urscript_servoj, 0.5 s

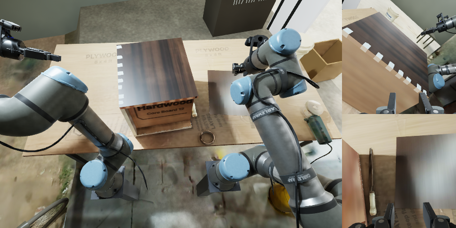R joints -75 -56 -114 -76 86 19, 379 -364 380, 43 1 -90, -8 -100 -5, 40. L joints -35 -103 -62 -166 59 120, 410 413 481, 1 -92 -39, -72 -27 63, 33. Camera -162 -15 1014, 48 -3 -88, -6 -100 0
servoj([-1.3038, -0.9771, -1.9935, -1.3264, 1.4924, 0.3318]) # right
rq_move(140) # right
servoj([-0.6076, -1.7980, -1.0885, -2.8902, 1.0214, 2.1003]) # left
rq_move(159) # left

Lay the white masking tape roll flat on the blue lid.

servoj([-1.4275, -1.2255, -2.2771, -1.1217, 1.8728, 0.7872]) # right
rq_move(160) # left
